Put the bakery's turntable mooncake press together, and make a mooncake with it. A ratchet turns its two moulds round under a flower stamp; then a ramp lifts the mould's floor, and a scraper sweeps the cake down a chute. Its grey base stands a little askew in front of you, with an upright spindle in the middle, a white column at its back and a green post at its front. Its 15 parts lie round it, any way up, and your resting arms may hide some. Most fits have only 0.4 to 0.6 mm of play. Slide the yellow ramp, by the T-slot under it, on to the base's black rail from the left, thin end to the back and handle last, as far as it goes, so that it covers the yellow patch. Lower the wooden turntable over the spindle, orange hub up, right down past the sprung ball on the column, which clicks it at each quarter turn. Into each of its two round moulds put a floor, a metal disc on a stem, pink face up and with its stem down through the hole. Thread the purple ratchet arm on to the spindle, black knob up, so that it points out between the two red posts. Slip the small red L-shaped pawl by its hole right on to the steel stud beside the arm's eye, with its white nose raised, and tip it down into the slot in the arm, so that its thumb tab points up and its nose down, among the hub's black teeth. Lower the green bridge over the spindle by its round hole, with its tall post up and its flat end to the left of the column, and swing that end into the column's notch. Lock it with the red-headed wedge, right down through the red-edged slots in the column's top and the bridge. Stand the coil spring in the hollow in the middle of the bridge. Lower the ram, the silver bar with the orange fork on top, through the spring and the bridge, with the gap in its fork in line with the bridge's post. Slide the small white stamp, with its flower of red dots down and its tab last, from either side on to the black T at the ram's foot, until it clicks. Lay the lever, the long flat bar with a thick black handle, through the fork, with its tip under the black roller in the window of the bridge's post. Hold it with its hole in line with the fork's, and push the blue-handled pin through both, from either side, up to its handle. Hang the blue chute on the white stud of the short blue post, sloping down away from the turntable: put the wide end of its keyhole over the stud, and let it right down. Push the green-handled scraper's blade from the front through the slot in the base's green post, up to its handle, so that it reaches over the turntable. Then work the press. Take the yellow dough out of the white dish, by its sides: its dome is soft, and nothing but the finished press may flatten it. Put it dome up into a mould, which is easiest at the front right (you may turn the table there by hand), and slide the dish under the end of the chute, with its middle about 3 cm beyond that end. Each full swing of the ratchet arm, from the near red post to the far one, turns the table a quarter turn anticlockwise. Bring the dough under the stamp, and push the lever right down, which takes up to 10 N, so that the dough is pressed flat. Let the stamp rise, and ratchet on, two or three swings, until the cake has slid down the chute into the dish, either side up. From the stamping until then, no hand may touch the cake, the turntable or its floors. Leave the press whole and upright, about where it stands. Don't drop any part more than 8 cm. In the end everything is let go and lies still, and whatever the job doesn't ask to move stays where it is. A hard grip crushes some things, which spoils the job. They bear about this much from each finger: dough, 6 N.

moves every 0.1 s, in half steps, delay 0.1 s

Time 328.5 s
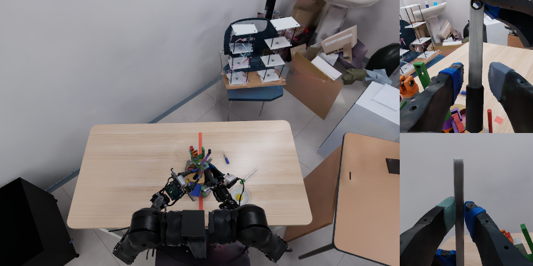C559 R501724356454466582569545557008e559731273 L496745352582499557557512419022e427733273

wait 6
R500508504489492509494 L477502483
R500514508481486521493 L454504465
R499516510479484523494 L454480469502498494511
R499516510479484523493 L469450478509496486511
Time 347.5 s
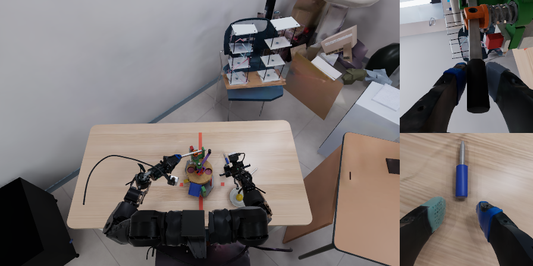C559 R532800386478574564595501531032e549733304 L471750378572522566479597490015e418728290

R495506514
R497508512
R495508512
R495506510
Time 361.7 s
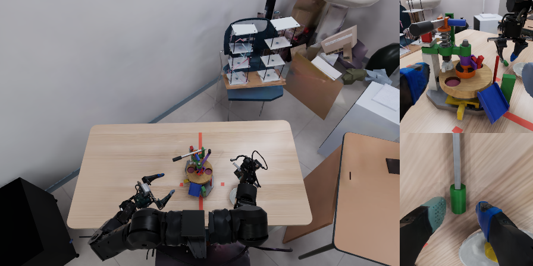C559 R550804359494600497564501424032e536734308 L462757345585497553553498415083e411719277

R500506502
R500504504
R500502504500502500475
R500500504502502500475
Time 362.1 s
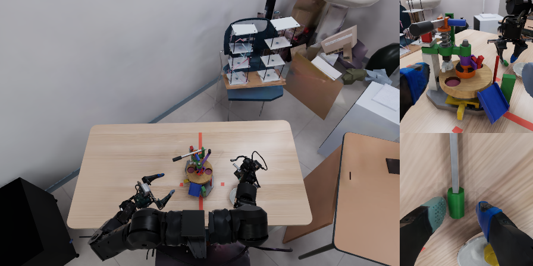C559 R550805358494600497565501424026e536734309 L462757345585497553553498415083e411719277

R500498504502502500487
R498500502500502500492
R500500502500500500492
R500500502502500500492
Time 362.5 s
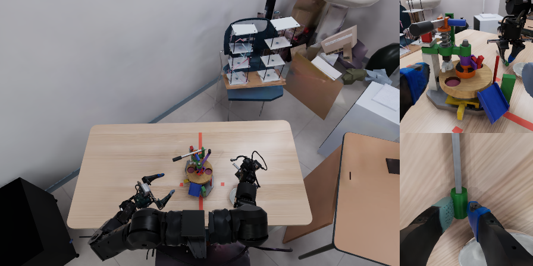C559 R550805359494600497564501423015e536734309 L462757345585497553553498415083e411719277

hold
hold
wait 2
R498470502500498496490
R496440504502496492490
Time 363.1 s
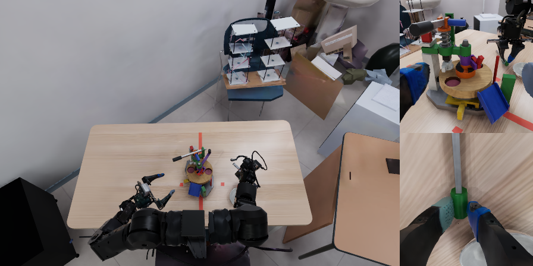C559 R550804359494600497564502423015e536734309 L462757345585497553553498415083e411719277

R498454506504494492490
R494470504505488484490
R488470501506484472490 Le489488513
R479462509510480469490e463510478 Le489486515
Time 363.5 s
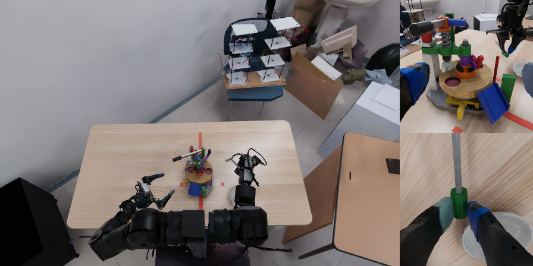C559 R550795361504600501568498427015e535736306 L462757345585497553553498415083e411719277

R475464509510478471490e459508480
R471466508508478472490
R474466506508478470490
R477464509510480471490
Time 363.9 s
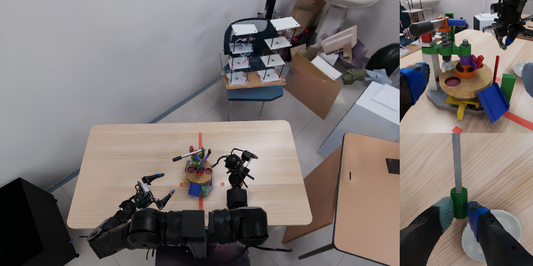C559 R547786364527596510576486437015e529737302 L462757345585497553553498415083e409718278

R477464509510480471490e467504480
R479466509510478469490e463502480 Le491490514
R474468506508478472490 Le491488516
R474470504508478472490
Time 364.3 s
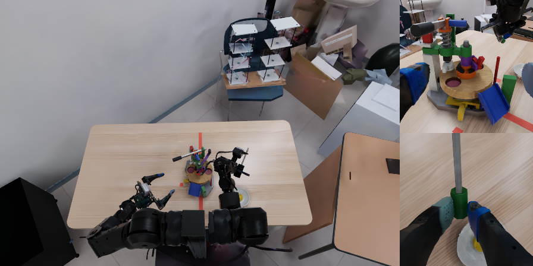C559 R544778367545586522579472446015e524738299 L462757345585497553553498415083e409717279

R478468507508476470490
R480470507508476470490
R480470507508476470490
R480470505508474470490
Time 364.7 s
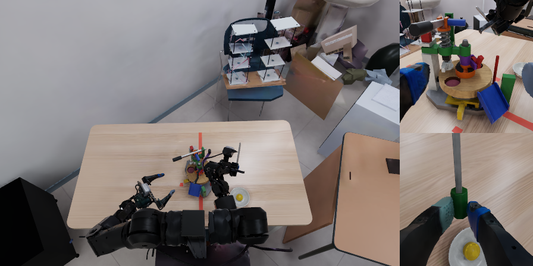C559 R540770369558574535580458456015e523738296 L462757345585497553553498415083e408717280

R480472503508474470490
R482474501508474470490
R484476501506472470490
R484476501506472470490 Le495492512
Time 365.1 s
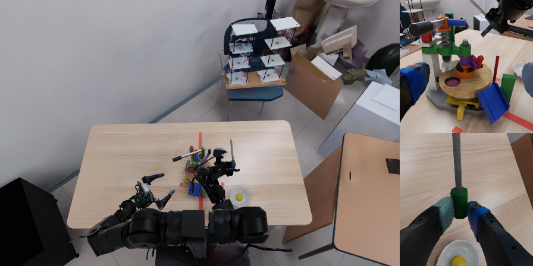C559 R536764371563559550577445468015e524739292 L462757345585497553553498415083e408716280

R486478501506474472490 Le493492512
R492488500503484482490
R494488498503486484490
R492484500505482480490
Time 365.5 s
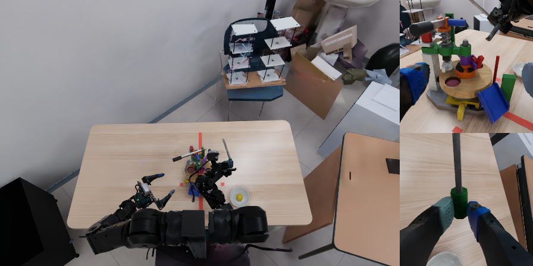C559 R532759372563547562572435476015e526739289 L462757345585497553553498415083e408715282

R492486500503482480490
R496494498501490488490
R496492500503490488490
R494490500503486486490
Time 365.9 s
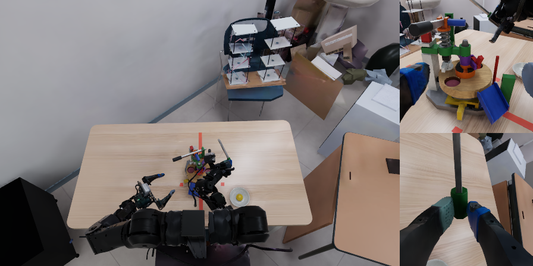C559 R530757372561540569567428481015e528740287 L462757345585497553553498415083e408715282

R492490500503484484490
R494490498503486484490
R496494498501492490490
hold
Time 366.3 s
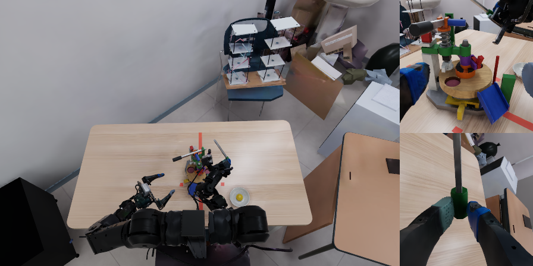C559 R528755372558533575563423486015e531740286 L462757345585497553553498415083e407715282

hold
hold
R494490500503486486490
R486484499505474476490
R482486495505470474490
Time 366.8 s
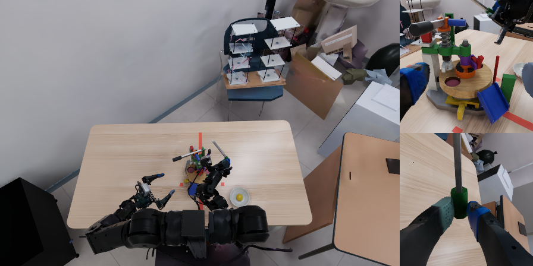C559 R527753373554529579559420489015e533740285 L462757345585497553553498415083e407715282

R482488493503470474490
R482488493501468474490
R482490493501468476490
R482490493503468476490
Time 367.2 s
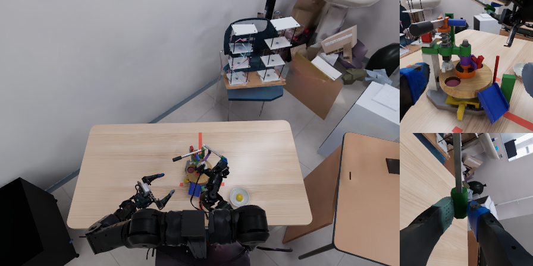C559 R522750372539518590545411498015e540739283 L462757345585497553553498415083e407715282

R482492491503468476490
R482494491501468476490
R482494491501468476490
R483494489501468476490
